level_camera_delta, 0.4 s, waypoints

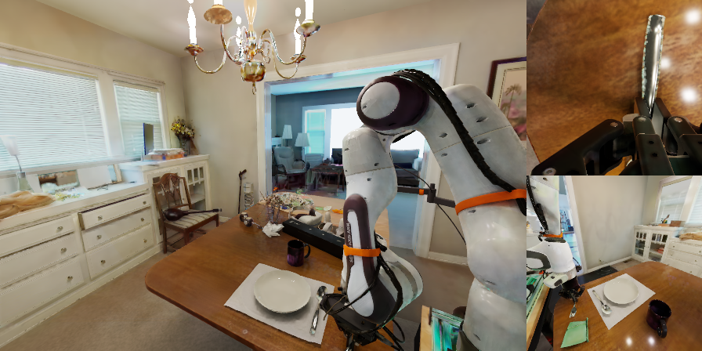R 252 614 505, -1 100 -2, -69 0 72, 10. Camera 627, 0 21 98, 100 1 0

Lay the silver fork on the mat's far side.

R500478497496501498490
